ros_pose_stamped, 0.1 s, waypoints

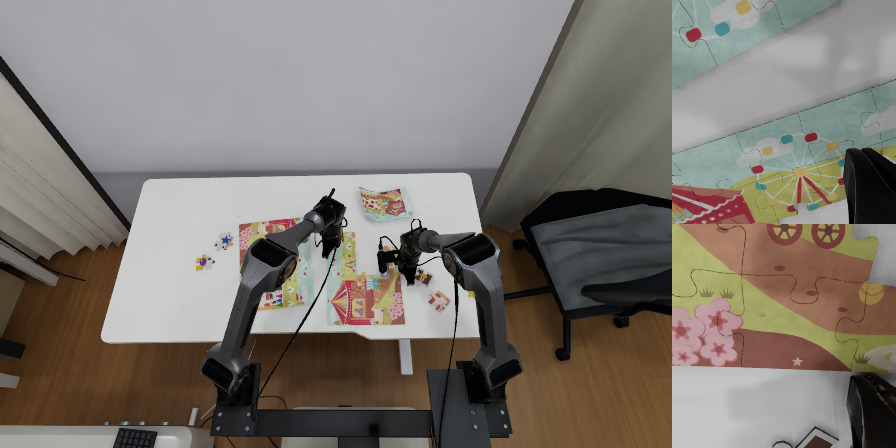R 331 -158 13, 2 0 -100, 100 6 2, 0. L 397 65 61, 0 0 -100, 95 -32 0, 0. Camera -142 33 1144, 50 2 -87, -1 -100 -2
right_pose: {position: {x: 0.3311, y: -0.1584, z: 0.0132}, orientation: {x: 0.687, y: 0.727, z: 0.007, w: 0.008}}
right_gripper: {position: 0.0000}
left_pose: {position: {x: 0.3968, y: 0.0646, z: 0.0612}, orientation: {x: 0.812, y: 0.584, z: 0.001, w: 0.002}}
left_gripper: {position: 0.0000}

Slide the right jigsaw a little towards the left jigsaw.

right_pose: {position: {x: 0.3542, y: -0.1621, z: 0.0126}, orientation: {x: 0.691, y: 0.723, z: 0.004, w: 0.005}}
left_pose: {position: {x: 0.3961, y: 0.0640, z: 0.0612}, orientation: {x: 0.815, y: 0.579, z: -0.003, w: -0.001}}
